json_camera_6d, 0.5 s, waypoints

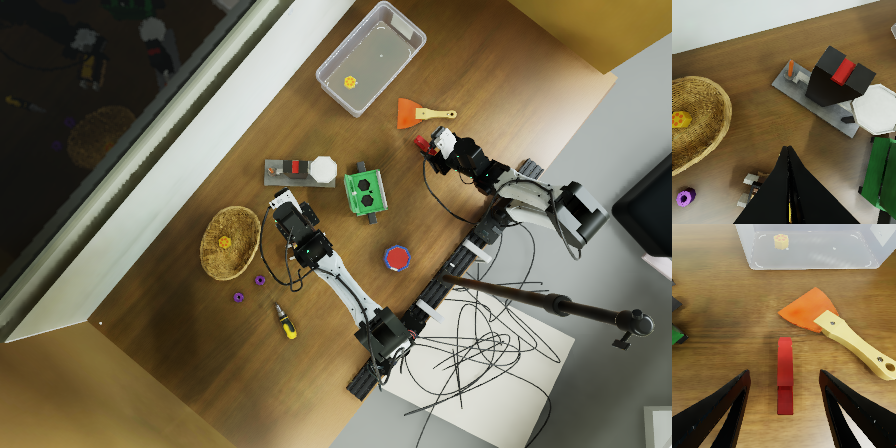R 286 -233 1377, -55 -47 69, 68 -73 4, 65. L -125 -37 1274, -31 -42 85, 83 -56 3, 0. Camera 1424, 0 -6 -100
{"right": {"position": [0.286, -0.233, 1.377], "rotation": [-0.487, -0.495, -0.720, 0.680, -0.732, 0.043], "gripper": 0.065}, "left": {"position": [-0.125, -0.037, 1.274], "rotation": [-0.469, -0.715, -0.519, 0.827, -0.561, 0.025], "gripper": 0.000}}

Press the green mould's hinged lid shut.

{"right": {"position": [0.286, -0.233, 1.377], "rotation": [-0.487, -0.496, -0.719, 0.681, -0.731, 0.042], "gripper": 0.066}, "left": {"position": [0.013, -0.072, 1.262], "rotation": [-0.174, -0.821, -0.543, 0.976, -0.216, 0.013], "gripper": 0.000}}
